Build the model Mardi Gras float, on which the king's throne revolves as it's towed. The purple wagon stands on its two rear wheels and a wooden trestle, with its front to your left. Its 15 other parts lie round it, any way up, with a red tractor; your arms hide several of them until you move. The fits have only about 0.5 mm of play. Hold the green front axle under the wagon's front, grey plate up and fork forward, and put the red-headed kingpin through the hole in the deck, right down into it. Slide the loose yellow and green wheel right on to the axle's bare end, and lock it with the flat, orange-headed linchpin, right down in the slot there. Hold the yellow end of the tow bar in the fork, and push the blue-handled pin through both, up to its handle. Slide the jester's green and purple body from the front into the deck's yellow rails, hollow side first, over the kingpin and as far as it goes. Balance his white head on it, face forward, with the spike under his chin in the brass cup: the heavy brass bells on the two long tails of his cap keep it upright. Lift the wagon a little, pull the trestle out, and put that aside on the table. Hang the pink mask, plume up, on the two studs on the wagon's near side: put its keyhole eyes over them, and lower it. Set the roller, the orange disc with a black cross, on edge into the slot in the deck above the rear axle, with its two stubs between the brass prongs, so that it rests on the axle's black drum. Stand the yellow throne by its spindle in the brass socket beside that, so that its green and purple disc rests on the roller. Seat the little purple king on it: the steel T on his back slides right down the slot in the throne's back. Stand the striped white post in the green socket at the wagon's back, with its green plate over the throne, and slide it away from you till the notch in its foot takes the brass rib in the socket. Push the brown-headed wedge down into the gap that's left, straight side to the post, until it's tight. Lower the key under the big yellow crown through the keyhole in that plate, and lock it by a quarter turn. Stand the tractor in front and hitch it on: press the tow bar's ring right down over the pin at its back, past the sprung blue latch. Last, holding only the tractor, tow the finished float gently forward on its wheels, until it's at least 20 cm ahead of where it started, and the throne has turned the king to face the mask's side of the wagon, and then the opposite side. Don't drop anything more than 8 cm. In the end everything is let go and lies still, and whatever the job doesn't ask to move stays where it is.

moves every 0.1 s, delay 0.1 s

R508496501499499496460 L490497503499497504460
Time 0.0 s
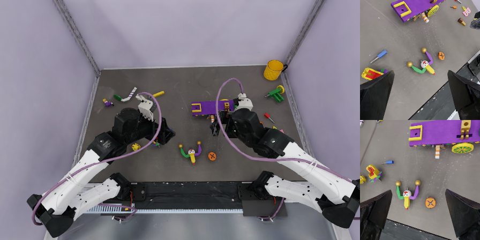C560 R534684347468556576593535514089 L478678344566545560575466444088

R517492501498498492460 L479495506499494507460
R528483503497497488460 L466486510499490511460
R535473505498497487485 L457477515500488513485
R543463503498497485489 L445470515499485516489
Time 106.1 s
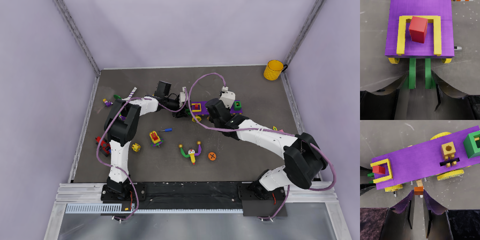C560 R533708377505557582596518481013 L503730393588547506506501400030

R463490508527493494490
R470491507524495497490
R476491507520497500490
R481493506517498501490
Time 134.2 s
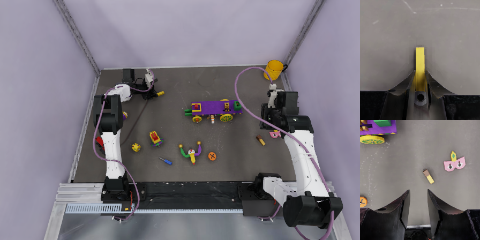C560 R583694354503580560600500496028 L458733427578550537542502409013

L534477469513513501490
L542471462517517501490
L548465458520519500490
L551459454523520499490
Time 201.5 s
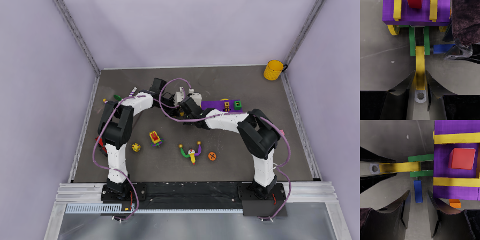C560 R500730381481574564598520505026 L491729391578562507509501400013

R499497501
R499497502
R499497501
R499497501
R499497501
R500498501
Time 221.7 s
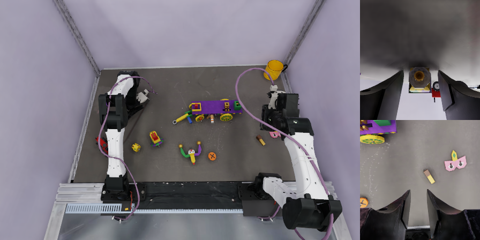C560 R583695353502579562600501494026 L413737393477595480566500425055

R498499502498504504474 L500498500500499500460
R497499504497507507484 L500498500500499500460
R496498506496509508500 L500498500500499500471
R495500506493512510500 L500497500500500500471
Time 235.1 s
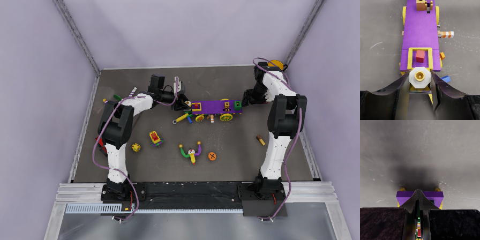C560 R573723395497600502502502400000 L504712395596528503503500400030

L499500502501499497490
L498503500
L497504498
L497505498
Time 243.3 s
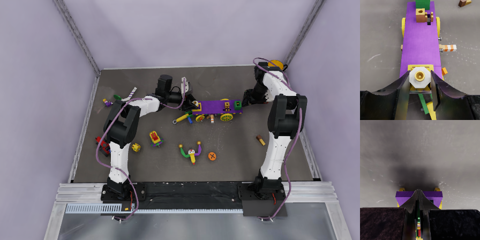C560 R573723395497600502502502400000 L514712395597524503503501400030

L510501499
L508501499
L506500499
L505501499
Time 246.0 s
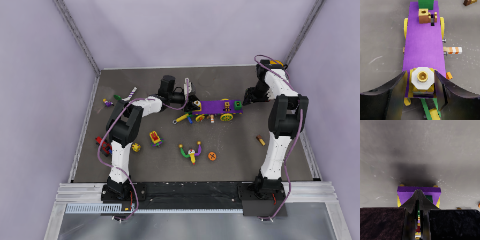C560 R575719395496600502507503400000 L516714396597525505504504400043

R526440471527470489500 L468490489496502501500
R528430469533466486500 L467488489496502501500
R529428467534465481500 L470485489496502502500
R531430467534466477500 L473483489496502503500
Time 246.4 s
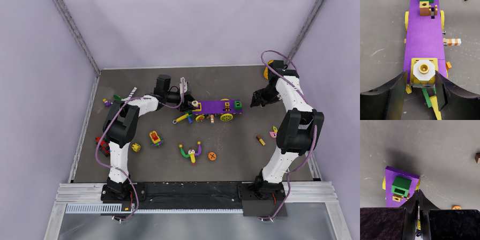C560 R580705384499597522532521408000 L510714396596527505504503400043

R531435466531467472500 L479480488497503503500
R531438466529469469500 L485477488498503504500
R531438466528471465500 L488472489501504505500
R531438466527474462500 L490466491503504505500
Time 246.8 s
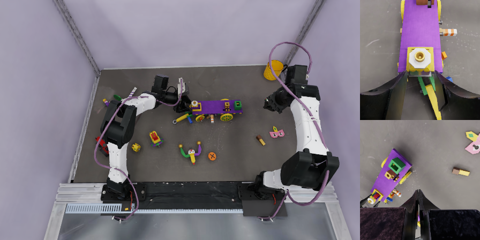C560 R587685370507585552563537432000 L506715394594533503503500400043

R531438466525477459500 L490462489504504506500
R530437466524480457500 L491462486504505507500
R528443470521485460500 L491463481505506509500
R526449474519489464500 L492464477505508511500
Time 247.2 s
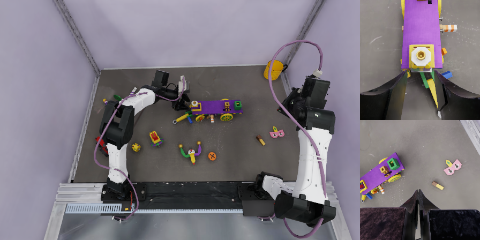C560 R593668358518565574586526457000 L505712395591542503501503400043

R521459482515493471500 L491466472506510514500
R517467488512495476500 L489466468507512517500
R512473493510497482500 L488467462509515520500
R510476495509498486500 L486469457511518523500
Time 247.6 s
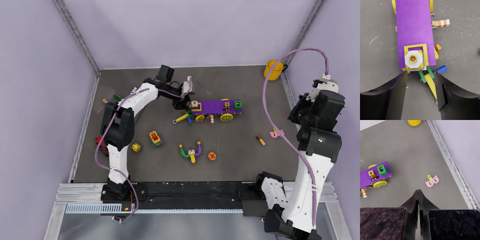C560 R598657349528548583593507464000 L505707391583556499492510401043

R508483500507499491500 L486472452513522526500
R507486503506500494500 L484475450515524527500
R505488504506500495500 L485480447517526528500
R505488505506500496500 L484484446518528528500
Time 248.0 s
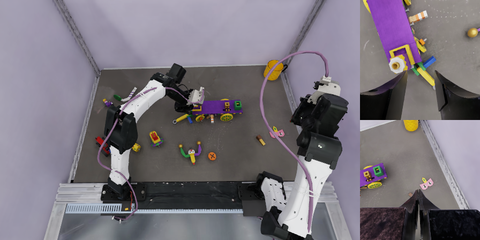C560 R599655347530545584594502465000 L506704383568573493471518406043

R504488505506500496500 L487488446518529526500
R504487505506500496500 L489492447518529524500
R504488504505500497500 L488498448516526522500
R503491503504500498500 L487504448514524520500
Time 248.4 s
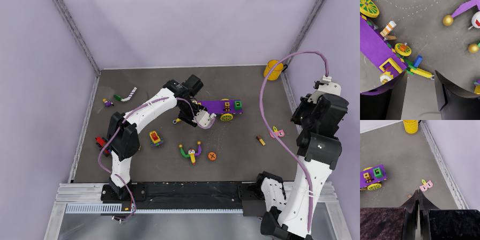C560 R600654348530542585594502466000 L508704365540591493436523426043

R502495502 L486506452512522518500
R500497501 L487507456511520516500
L488505460510518513500
L490505463510517511500
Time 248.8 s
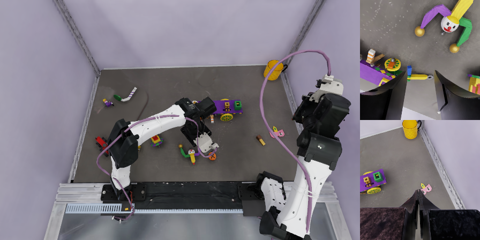C560 R601652348531539587594501466000 L509710350519598498416515448043

L490503467508515509500
L491503469508514507500
L491503472506512506500
L490503473505511506500
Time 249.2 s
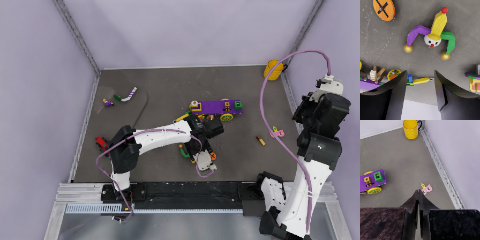C560 R600652349531539587594501466000 L509716339507600505406508466043

L491502475504510505500
L491502477503509504500
L490503479502507504500
L490503480501506503500
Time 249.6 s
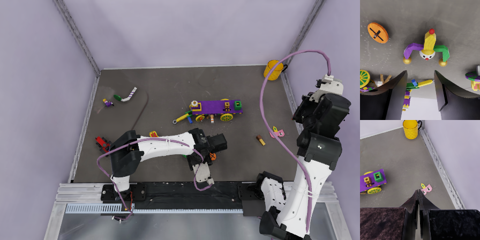C560 R600652348531539587594501466000 L509719331502599511403504478043

L491504483501505502500
L491506485500504502500
L489506491498501502500
L487506496497499502500
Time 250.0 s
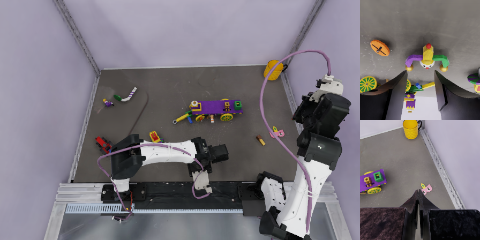C560 R600652348531539587594501466000 L510722327501599514401503485043

L486505498497498502500
L485504498496498502500
L485502498496498502500
L486500498496498502500
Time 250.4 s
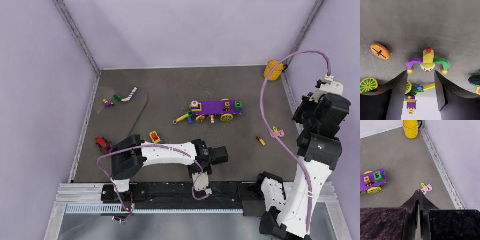C560 R600653348531540586594501466000 L510724326501599515401503486043

L486500498496498502500
L486499498496498502500
L487499497497498502500
L490496498497499501500
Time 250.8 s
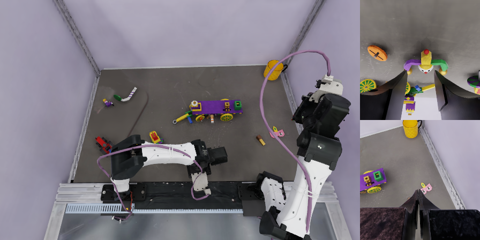C560 R600653348531540586594501466000 L509725326500599514401502485043

L493495498
L496495498
L498498498
L499501498
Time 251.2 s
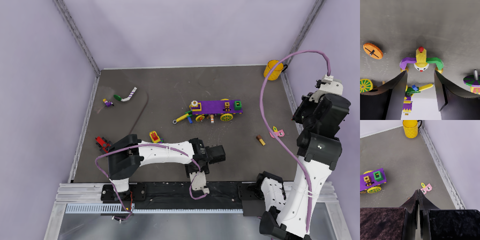C560 R600653348531540586594501466000 L507723326500599512401502484043

hold
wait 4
L504507501501500500500
L507513502502500499500
L506518504
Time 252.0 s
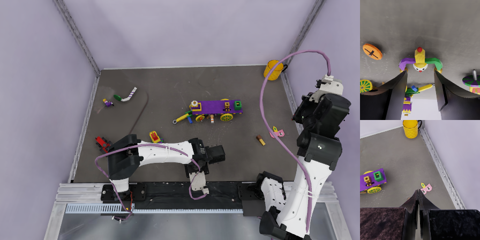C560 R600653348531540587594501466000 L507723326499599512401501484043

L506522506
L505523507
L506522507
L504519507502499499500
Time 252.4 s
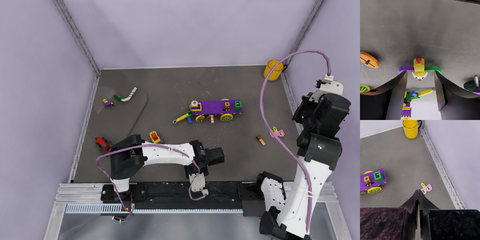C560 R600653348531540587594501466000 L506729326499599511401500485043

L502517506502499500500
L502512506
L503508505
L504505505
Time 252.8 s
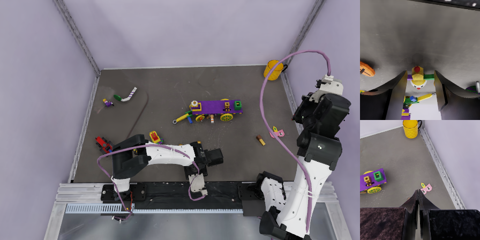C560 R600653348531540587594501466000 L506733326498599511401500484043

L504504505
L503504505
L503504505
L503504505
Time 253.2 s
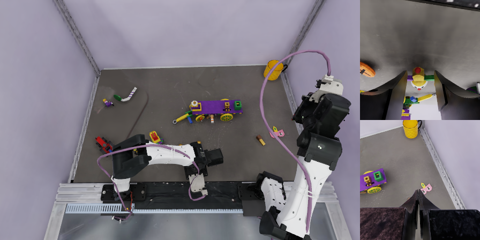C560 R600653348531540587594501466000 L506733326498599511401500484043

L502502504
L502500503
L501498502
L501498501
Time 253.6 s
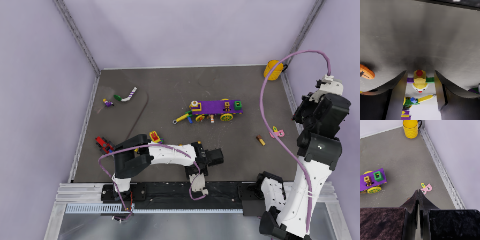C560 R600653348531540587594501466000 L507734327498599512401500484043

L500499500
hold
hold
L500499500500500500460
L501499500500500500460
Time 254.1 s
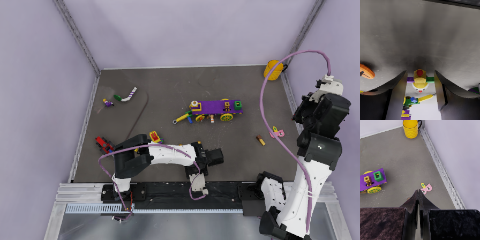C560 R600653348531540587594501466000 L507734327498599513401500484043

L501499500500500500468
L500499499500500500483
L500499499500500500483
L500499499500500500483
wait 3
L499499499
L497495499499500501490
L496491499
L496485499498498501490
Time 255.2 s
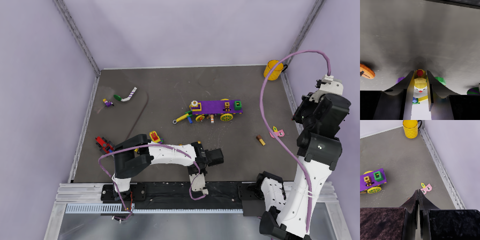C560 R600653348531540587594501466000 L507734327498599513401500484018

L497479500497497500490
L500470502495493497490
L502463505494490493490
L502452510491484489490
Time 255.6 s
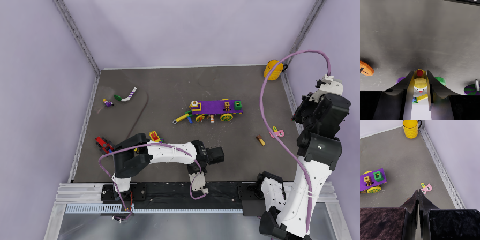C560 R600653348531540587594501466000 L506731327496599509402498482018

L503444513489479485490
L506433520485473480490
L508426524482469476490
L510423528480467473490
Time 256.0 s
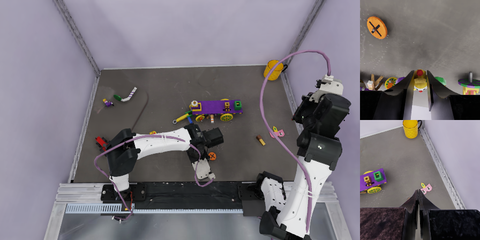C560 R600653348531540587594501466000 L508718333507600503406507465018

L511424530479466471490
L514429531478467469490
L516434532477469467490
L521441536477471465490
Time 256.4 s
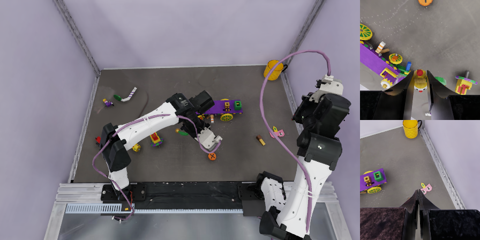C560 R600653348531540587594501466000 L510694349537593495433523430018

L525448540477473463490
L529456547477476461490
L533459554479478457490
L534461562482481454490
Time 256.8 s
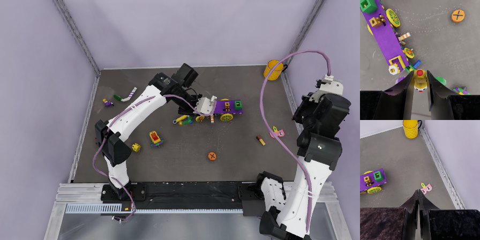C560 R600653348531540587594501466000 L511681363564577495466523409018

L532460567485484452490
L526473563487489454490
L520487559488493458490
L516501546490497467490
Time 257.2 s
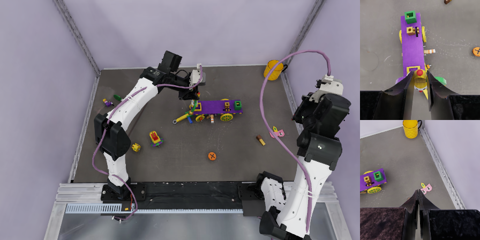C560 R600653348531540587594501466000 L514677384587549504497513401018

L513506537494500473490
L511507522498503480490
L509508513500504485490
L507506504501505490490
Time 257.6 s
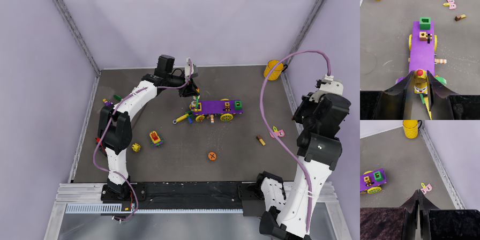C560 R600653348531540587594501466000 L515687395594534507507500400018

L505506500502505493490
L504501498502505494490
L504496498503505494490
L504492500504504494490
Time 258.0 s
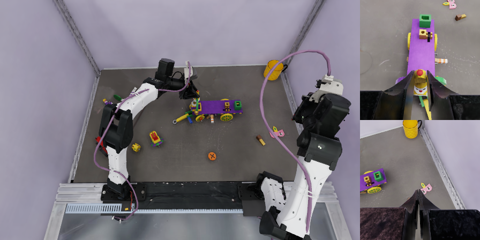C560 R600653348531540587594501466000 L515691395595532506507498400018

L504491500504504494490
L504492500504504494490
L504491499503504494490
L504492500503504494490
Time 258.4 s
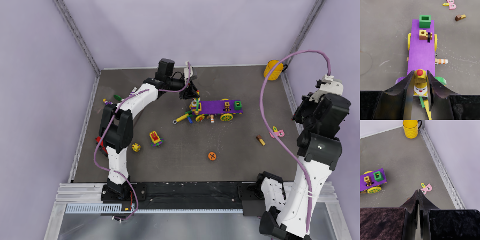C560 R600653348531540587594501466000 L515691395595531505506498400018

L503492500503503495490
L502494501502502497490
L501498500
hold
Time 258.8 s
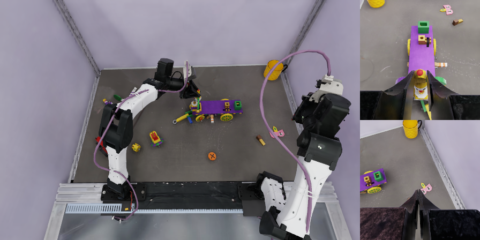C560 R600653348531540587594501466000 L516689395596526503503500400018

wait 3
L499498500
L499495498499500501490
L493494498
L488492499501500501490
L488496500
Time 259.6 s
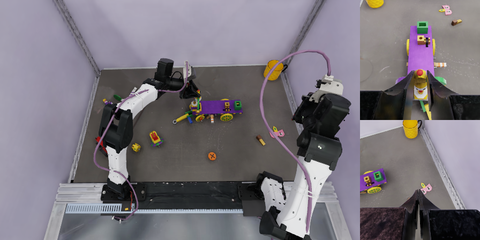C560 R600653348531540587594501466000 L516689395596526502503500400018

L490500500502500500490
L494499497
L498498495
L499493496
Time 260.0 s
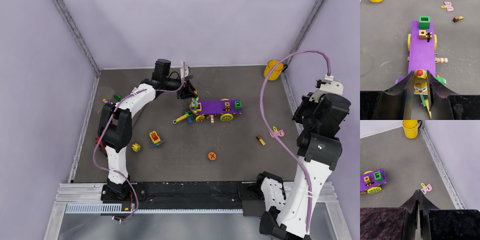C560 R600653348531540587594501466000 L513691396596527504504498400018

L500491497503501499490
L500490497503501499490
L500491497504501499490
L500491497503501499490
L500491497503501499490
L500490498
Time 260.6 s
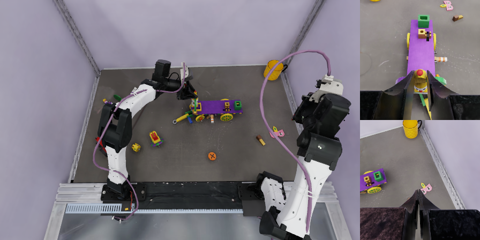C560 R600653348531539587594501466000 L512692395596528503504498400018

L500491498
L500495499
hold
L500502500
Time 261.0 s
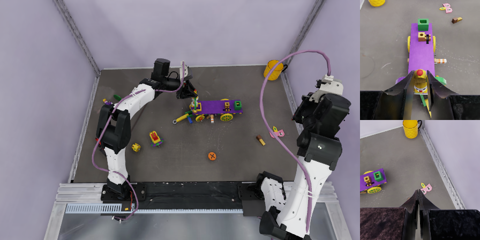C560 R600653348531539587594501466000 L512689395596526503503501400018

L500503501
L500503501
L500503501
L500503500
L500503500
L500503501
L500503500
L500503501
L501504501
L501506501500500500490
L502508501
L503510500
L503511500
L502512501
L502512501
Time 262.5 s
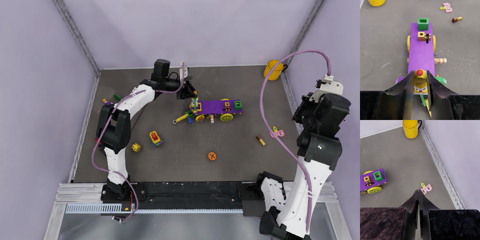C560 R600653348531539587594501466000 L512690395596526503503501400018

L501512501
L501511501
L502509501
L502507502
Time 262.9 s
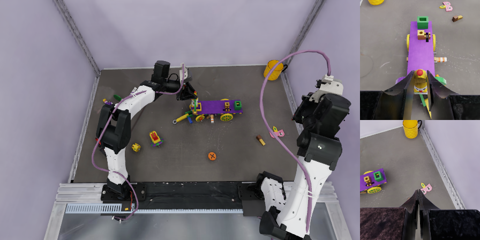C560 R600653348531539587594501466000 L512691394596526503503501400018

L502507502
L502507502
L501507501
L501507501
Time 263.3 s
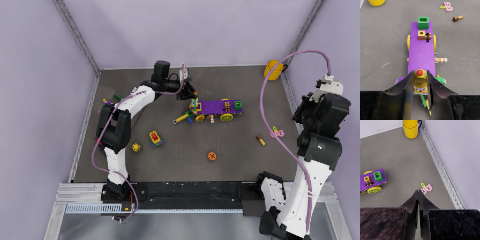C560 R600653348531539587594501466000 L512691395597526503503502400018

L501507501
L501506501
L501503500
L501503500
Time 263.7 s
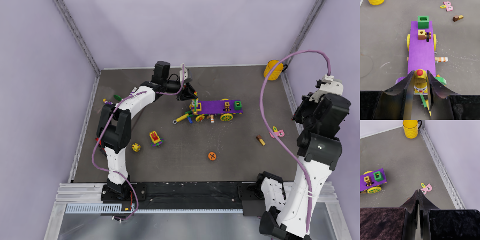C560 R600653348531539587594501466000 L512692395597526503503501400018

L500503500
L500503500
L500503500
L500503500
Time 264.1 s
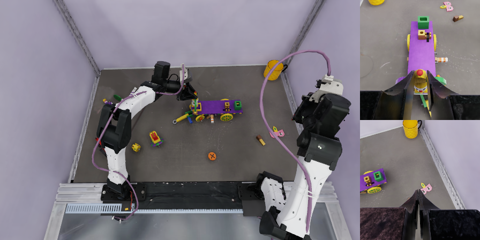C560 R600653348531539587594501466000 L512692395597525503503501400018

L500503500
L500503500
L500503500
L500503500
L500502501
L501502501
L502502501
L503502501
L504502501
L505502501500501501490
L506502501
L506502501
L506502501
